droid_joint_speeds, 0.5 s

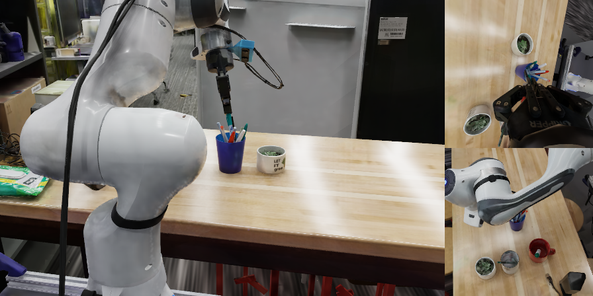R joints 1 41 -1 -66 -12 83 -99, 631 -65 158, -42 -23 -88, -88 -10 45, 9. Camera -527 -234 529, 91 14 -38, 16 -99 0

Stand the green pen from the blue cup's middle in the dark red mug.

[-0.09, -0.44, 0.04, -0.22, 0.14, 0.13, -0.07, 1.00]
